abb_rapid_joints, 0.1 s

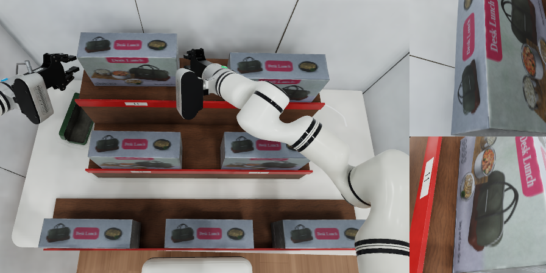R joints 77 92 -122 -63 -128 -49 -221, 597 33 331, 68 41 -61, 66 2 75, 23. L joints -32 -70 93 58 79 49 299, 588 332 328, 77 -38 -51, -55 -1 -83, 24. Camera 161 13 955, 35 -3 -94, 0 -100 3
T_ROB_R: MoveAbsJ [77.1,91.8,-121.7,-63.3,-128.4,-48.6,-221.3], vmax, fine, tool0;
T_ROB_R: g_MoveTo 23.1;
T_ROB_L: MoveAbsJ [-31.9,-69.9,92.7,58.1,78.8,48.8,299.2], vmax, fine, tool0;
T_ROB_L: g_MoveTo 23.7;

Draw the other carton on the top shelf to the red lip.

T_ROB_R: MoveAbsJ [78.9,94.8,-121.9,-56.5,-127.0,-45.2,-224.6], vmax, fine, tool0;
T_ROB_R: g_MoveTo 23.5;
T_ROB_L: MoveAbsJ [-35.5,-72.3,93.4,53.0,78.9,48.7,301.5], vmax, fine, tool0;
T_ROB_L: g_MoveTo 23.4;
